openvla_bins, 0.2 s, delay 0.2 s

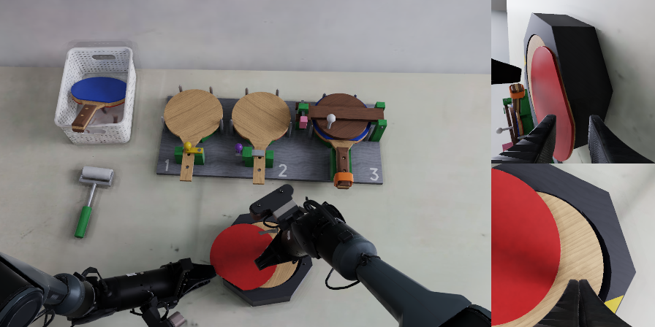R 80 149 899, -12 26 96, 84 -48 23, 0. L -75 208 889, 83 -5 56, -44 55 71, 27. Camera 946, 0 -46 -89

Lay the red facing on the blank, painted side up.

128 130 130 127 129 128 0 127 125 132 128 132 135 68
